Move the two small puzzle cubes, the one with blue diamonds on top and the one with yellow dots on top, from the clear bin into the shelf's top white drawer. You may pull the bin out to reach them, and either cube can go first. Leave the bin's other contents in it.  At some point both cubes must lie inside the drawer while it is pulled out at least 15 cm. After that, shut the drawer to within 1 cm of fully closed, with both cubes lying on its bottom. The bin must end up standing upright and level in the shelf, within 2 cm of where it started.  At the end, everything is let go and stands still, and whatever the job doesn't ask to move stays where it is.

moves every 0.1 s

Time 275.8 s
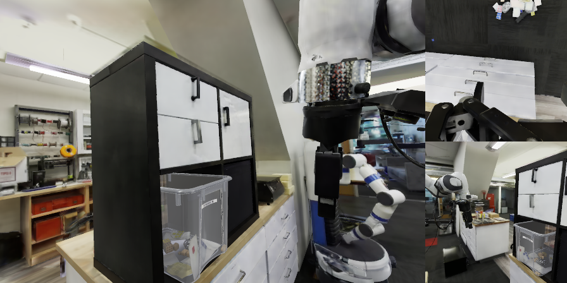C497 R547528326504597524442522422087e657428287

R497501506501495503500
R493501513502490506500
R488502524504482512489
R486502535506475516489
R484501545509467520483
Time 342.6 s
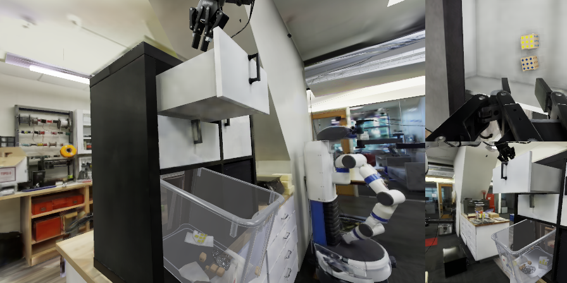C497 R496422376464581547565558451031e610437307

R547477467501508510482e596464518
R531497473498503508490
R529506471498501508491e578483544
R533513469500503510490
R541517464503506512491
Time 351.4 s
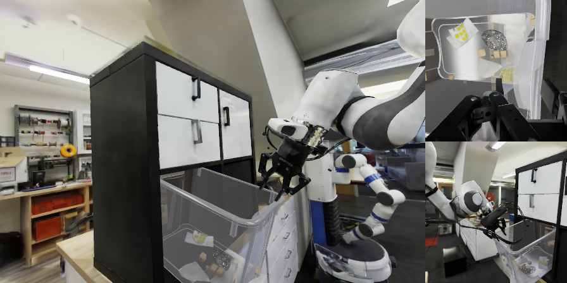C497 R538535378459584537564555447048e654427315

R515510473497495502500
R510508475498496501500
R508507476498496500500
R508507477498497500500
R509507477498497500500
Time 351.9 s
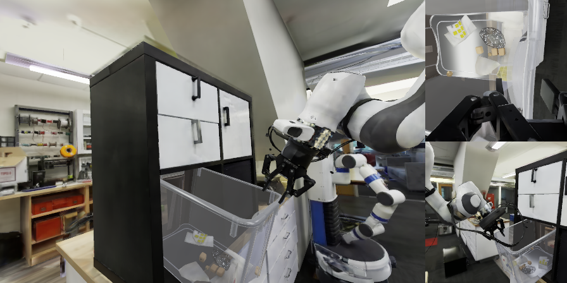C497 R540537376458583535565555448048e656427315

R508506479498497500500
R505503483
R502501490
R500500496
hold
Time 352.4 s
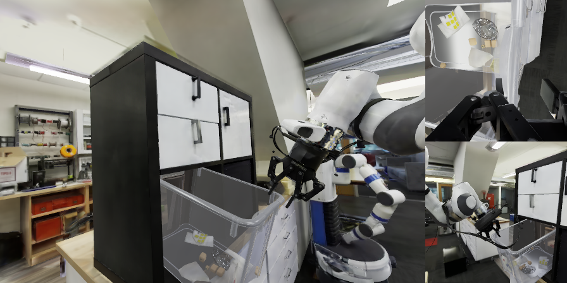C497 R542538370456584533566555449048e660428315

R499501503
R499501503
R499501503
R499501503
R499501503
R499501503
R499501503
R499500503
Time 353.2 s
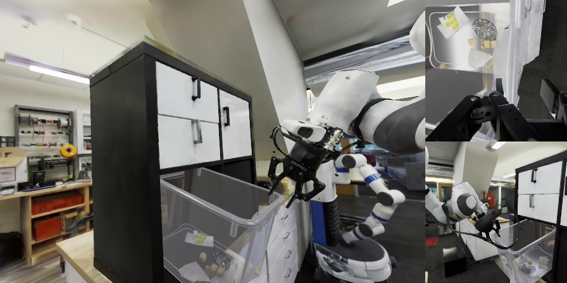C497 R542538371456584533566555448048e660428315

R498500503
R498500502
R498500502
hold
hold
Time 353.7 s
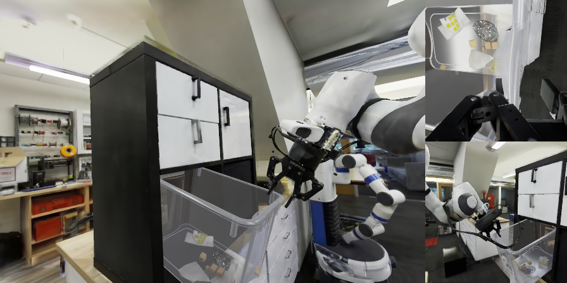C497 R542538371457584533566555448048e659428315

hold
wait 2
R496509503
R492517507
R487526511
R483532514
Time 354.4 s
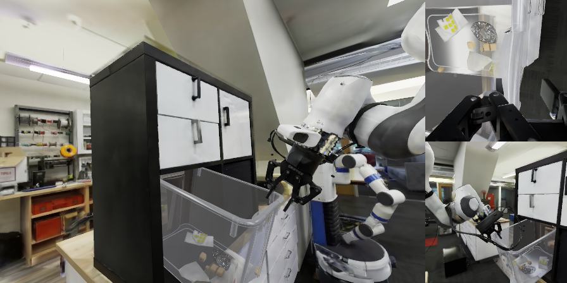C497 R540542373458584533566554448048e654427315

R483530514
R485526513
R489517510
R493508507
R496502505
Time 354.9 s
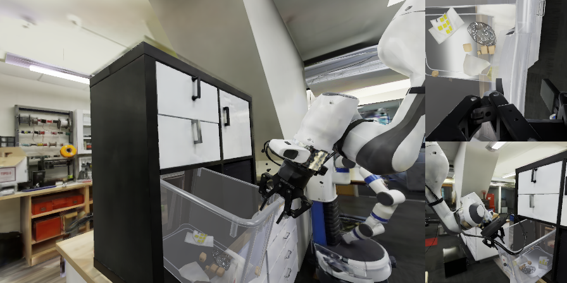C497 R536549375459585534567553448048e640428316

R498499504
R499498502499500503460
R500498502499500503460
R501499501499500502460
R502501500499500501464
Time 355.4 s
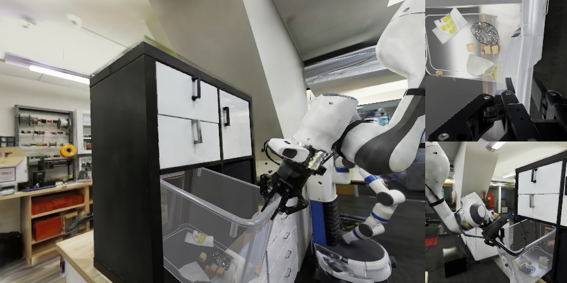C497 R536549376457584534566554448026e639428316

R501501499500500501473
R501501498500499500483
R501501498500500500483
R500501498500500500483
hold
